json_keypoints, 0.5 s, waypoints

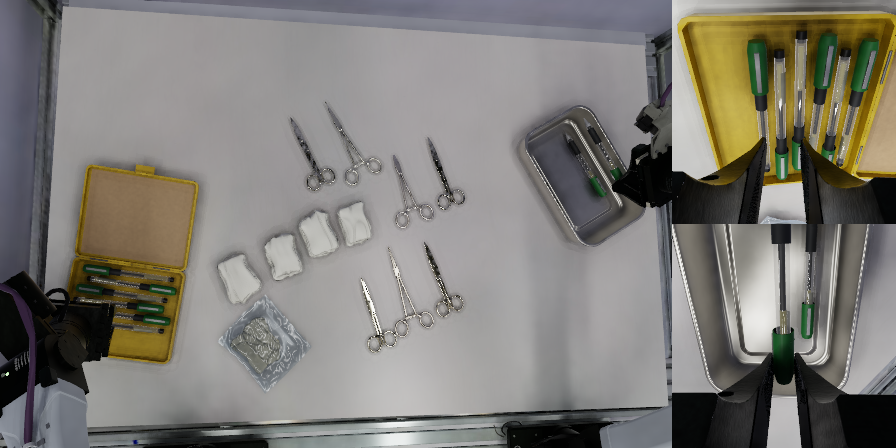R 454 -391 103, 36 22 -91, 49 -87 -2, 14. L 233 457 58, 14 22 -96, 98 -15 11, 24. Camera 303 199 850, 10 -13 -99, -1 -99 13
{"right": {"points": [410.8, -417.9, 211.8, 445.1, -376.0, 103.3, 462.1, -406.0, 102.6]}, "left": {"points": [215.5, 430.3, 173.2, 254.5, 454.0, 60.0, 210.8, 460.6, 55.1]}}

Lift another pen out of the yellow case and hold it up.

{"right": {"points": [410.4, -419.5, 208.4, 446.8, -386.0, 98.6, 456.6, -403.5, 98.4]}, "left": {"points": [211.9, 431.4, 168.2, 247.1, 452.8, 53.2, 202.1, 459.6, 49.8]}}
